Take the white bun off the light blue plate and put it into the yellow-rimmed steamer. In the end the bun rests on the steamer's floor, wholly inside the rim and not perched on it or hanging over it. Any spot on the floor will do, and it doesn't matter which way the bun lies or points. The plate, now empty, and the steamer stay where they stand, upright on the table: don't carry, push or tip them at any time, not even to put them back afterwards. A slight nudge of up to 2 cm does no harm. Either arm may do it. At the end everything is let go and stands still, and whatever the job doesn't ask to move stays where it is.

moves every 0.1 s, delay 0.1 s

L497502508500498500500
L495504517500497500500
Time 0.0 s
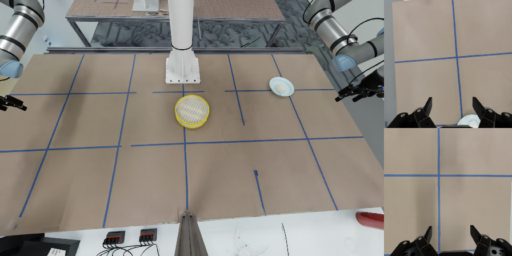C566 R283658342496600505400497494087 L707642358504600495400504502088

L489507535500494501500
L484510549501491501500
L479515567501488501500
L475519580501485501500
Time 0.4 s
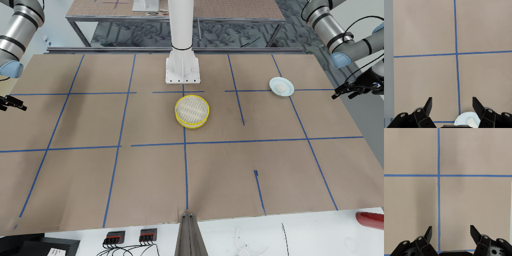C566 R283658342496600505400497494087 L705644365504600496400504498088

L472522589501484502500
L470525594501483502500
L470527596501482502500
L469529596501482502500
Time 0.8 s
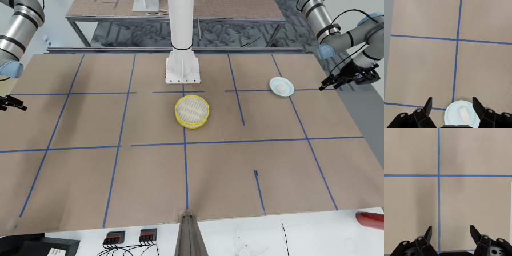C566 R283658342496600505400497494087 L698651388503600497402502483088

L470533595501482502500
L470536594501482502500
L471542592501482502500
L472547589501482502500
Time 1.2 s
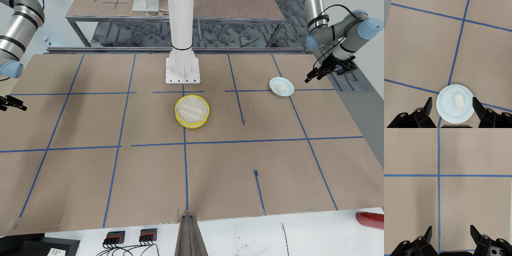C566 R283658342496600505400497494087 L690659411502600498405501468088

L476551578501483502500
L481554567501484502500
L486549549501487502500
L490544534501489502500
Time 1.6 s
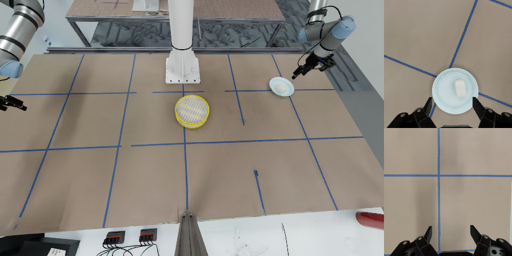C566 R283658342496600505400497494087 L684673428501600499410501456088

L494533521501492501500
L497525512501494501500
L499516506500496501500
L499509502
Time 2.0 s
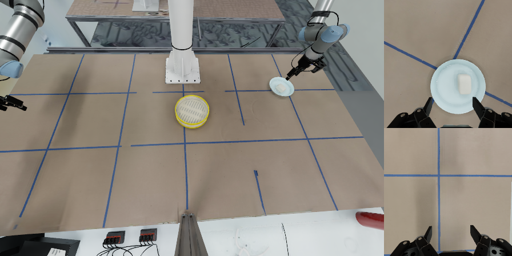C566 R283658342496600505400497494087 L683680434500600500413500450088

L498505500
L498503499
L498501499
hold
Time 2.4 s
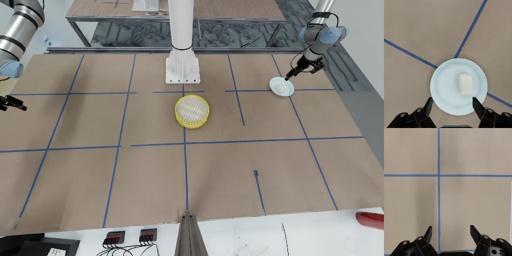C566 R283658342496600505400497494087 L683681434500600500414500449088

hold
hold
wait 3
L495501494500500500483
L489501487500499500483
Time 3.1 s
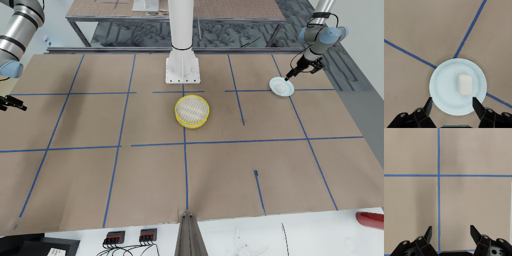C566 R283658342496600505400497494087 L683681434499600500414499449088

L481507478500498499483
L475513472
L477523474500497500500
L480532479500497500500
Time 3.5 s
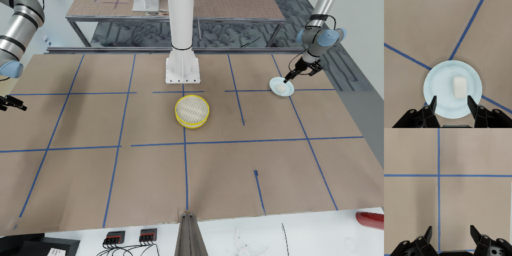C566 R283658342496600505400497494087 L678684428500600500415500448070

L487535486
L493536492
L496532496
L498527498
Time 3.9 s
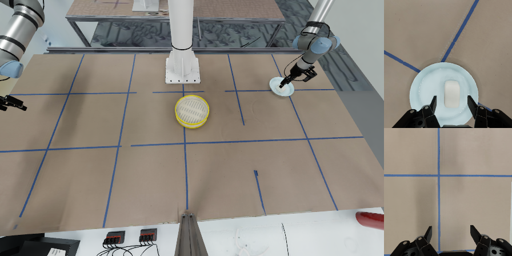C566 R283658342496600505400497494087 L675691425500600500416500446070

L499521499
L500515500
L500510500
L501506500
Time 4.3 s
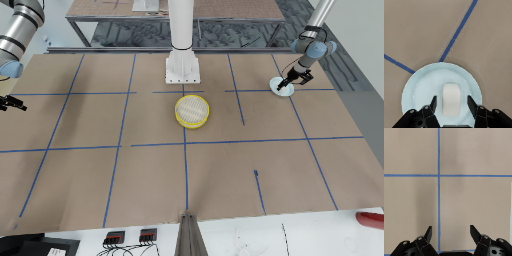C566 R283658342496600505400497494087 L675697424500600500416500446070

L501503500
hold
hold
hold
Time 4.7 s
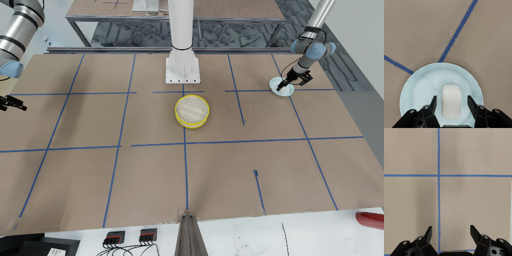C566 R283658342496600505400497494087 L675697424500600500416500446071

hold
L500500501500500500460
L500500500500500500460
L500500500500500500460
hold
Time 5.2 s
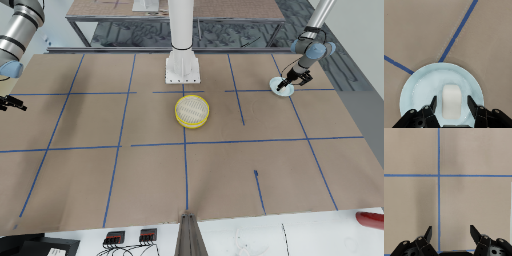C566 R283658342496600505400497494087 L675697424500600500416500446063

L500500500500500500460
L500500500500500500461
L500500500500500500470
L500500500500500500470
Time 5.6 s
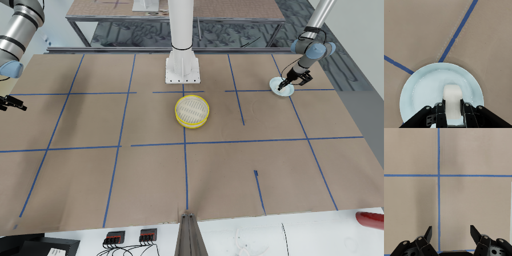C566 R283658342496600505400497494087 L675697425500600500416500446031

L500500500500500500470
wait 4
L500492500
L500485500
L497469499
L495456499
L481442495
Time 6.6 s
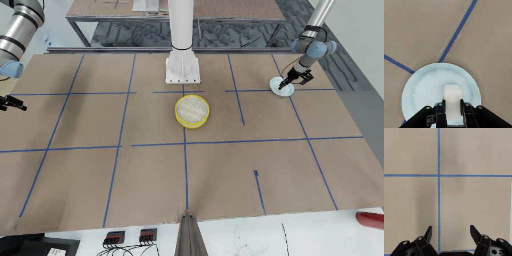C566 R283658342496600505400497494087 L674693424500600500416499446031

L467432491
L447438485
L431447480
L419463477
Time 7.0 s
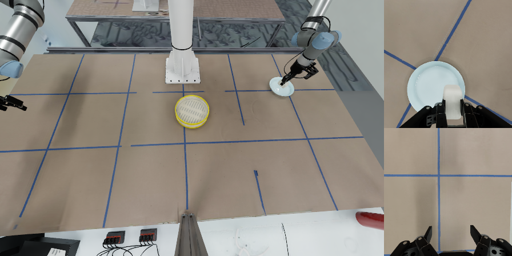C566 R283658342496600505400497494087 L667680422500600500416500446031

L411477474
L405487472
L402493471
L401496471
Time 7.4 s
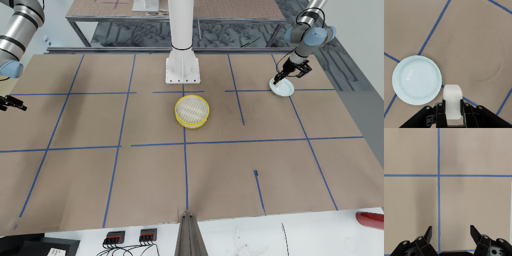C566 R283658342496600505400497494087 L644673414500600500416500446031

L400498471
L400499471
L400499471
L400500472
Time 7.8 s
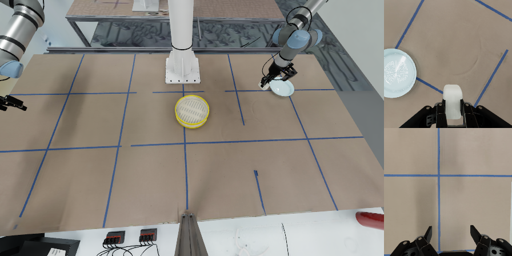C566 R283658342496600505400497494087 L623673408500600500416500446031

L400500472
L400500471
L400500471
L400500471
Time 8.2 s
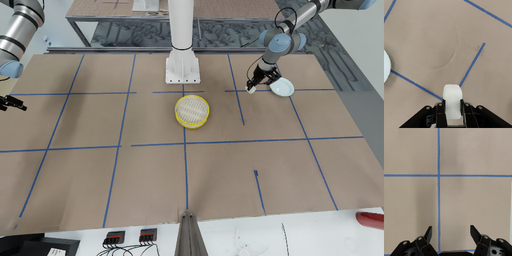C566 R283658342496600505400497494087 L596673400500600500416500446031

L400501471
L401502471
L401502471
L401502471
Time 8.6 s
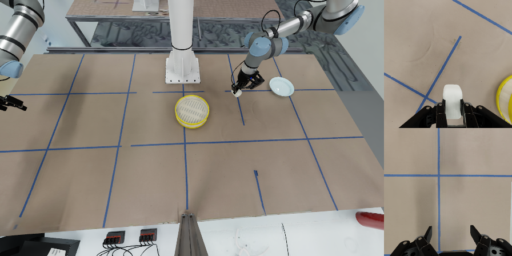C566 R283658342496600505400497494087 L572674392500600500416500446031

L400503471
L400503471
L400504471
L400505471
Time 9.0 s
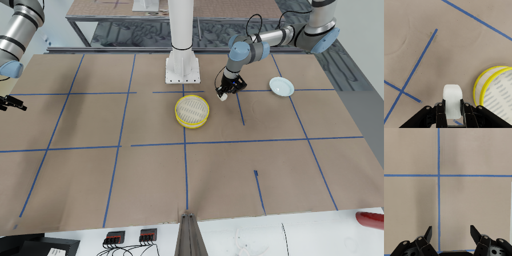C566 R283658342496600505400497494087 L549675385500600500416500446031

L401505471
L408506473
L415506476
L430505480
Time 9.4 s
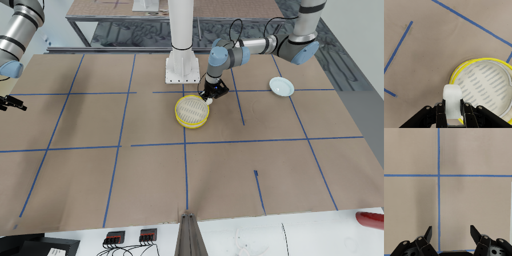C566 R283658342496600505400497494087 L526676377500600500416500446031

L442504484
L459503489
L471502492
L482502495
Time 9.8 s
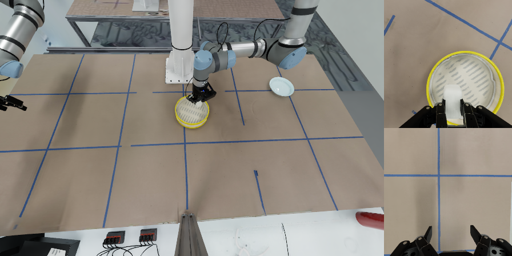C566 R283658342496600505400497494087 L514677374500600500416500446031

L490501498
L494501499
L497500500
hold
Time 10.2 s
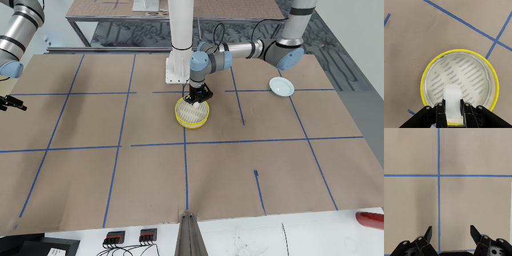C566 R283658342496600505400497494087 L511678373500600500416500446031

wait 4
L498507496
L495513491
L494522489
L494529488
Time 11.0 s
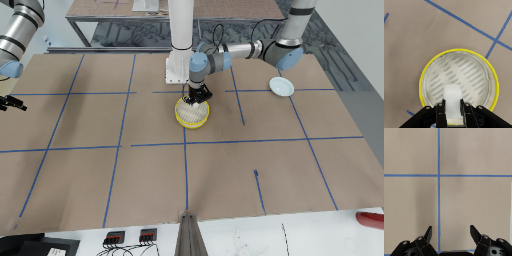C566 R283658342496600505400497494087 L510680372500600500416500446031

L496530490
L497529493
L498524496
L499520498
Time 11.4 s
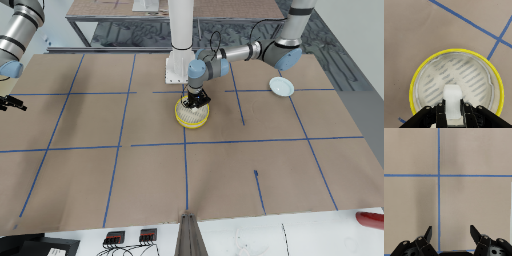C566 R283658342496600505400497494087 L509687370500600500416500446030

L499515499
L500510499
L500507500
L500504500
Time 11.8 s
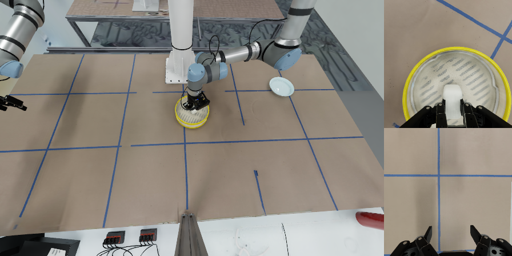C566 R283658342496600505400497494087 L508690369500600500416500446030

L500502500
hold
hold
L501500500500500500531
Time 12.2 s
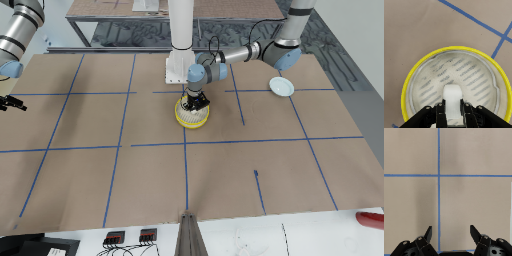C566 R283658342496600505400497494087 L508690369500600500416500446030

L501500500500500500531
L501499500500500500531
L501498500500500500531
L501492500500500500523
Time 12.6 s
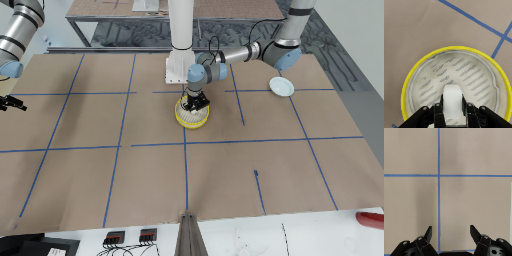C566 R283658342496600505400497494087 L508690369500600500416500446054

L500486500500500500507
L501472499
L501459499
L500446498
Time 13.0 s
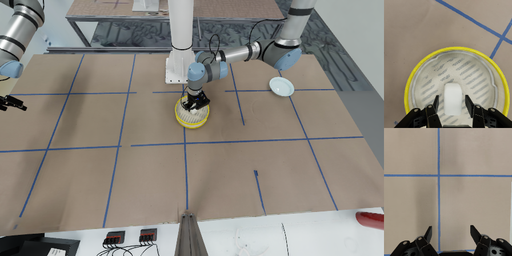C566 R283658342496600505400497494087 L509687370500600500416500446062

L499438499
L499441499
L499447499
L499459499
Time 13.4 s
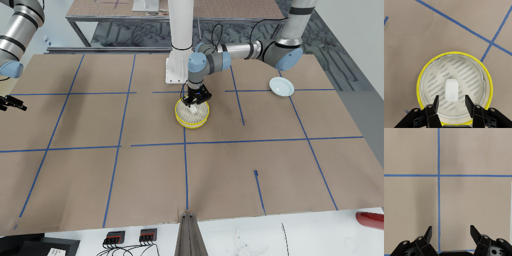C566 R283658342496600505400497494087 L509673370500600500416500446062

L499470499
L499480499
L499488499
L499493499
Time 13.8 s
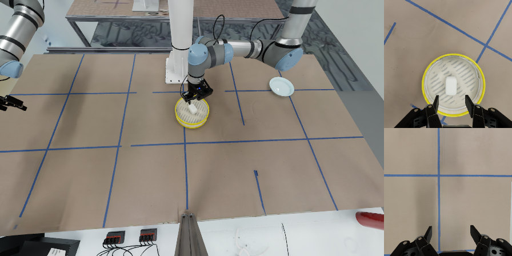C566 R283658342496600505400497494087 L509667370500600500416500446062

L499495499
L499497499
L499497499
L499498499
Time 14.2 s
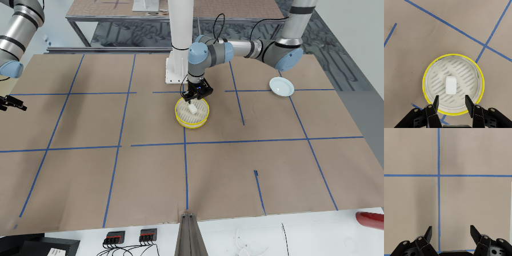C566 R283658342496600505400497494087 L509666370500600500416500446062

L500498499
hold
hold
hold
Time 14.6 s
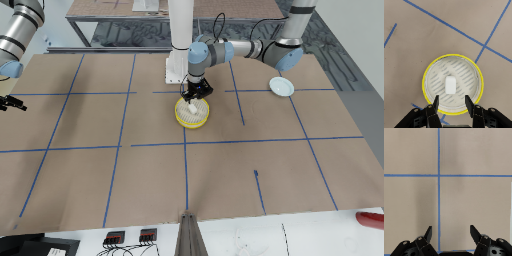C566 R283658342496600505400497494087 L509665369500600500416500446062

hold
hold
hold
hold
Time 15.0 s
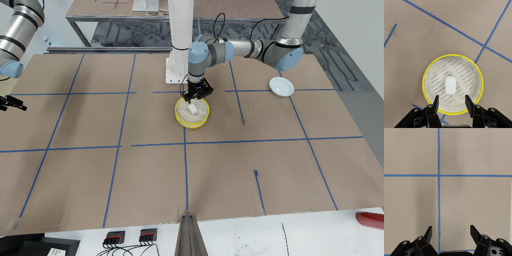C566 R283658342496600505400497494087 L509665369500600500416500446062

hold
hold
hold
hold
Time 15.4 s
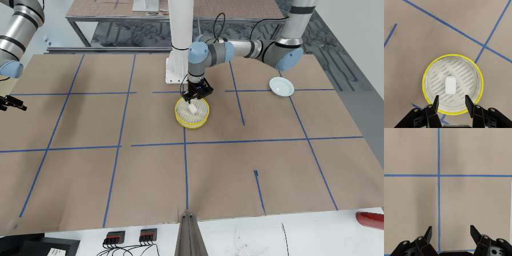C566 R283658342496600505400497494087 L509665369500600500416500446062

hold
hold
hold
hold
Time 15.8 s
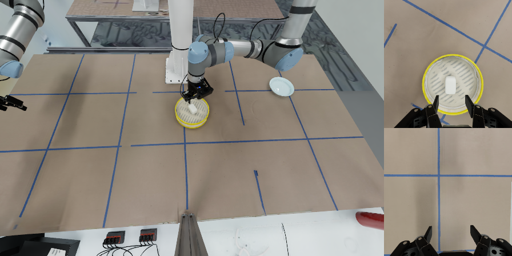C566 R283658342496600505400497494087 L509665369500600500416500446062

done
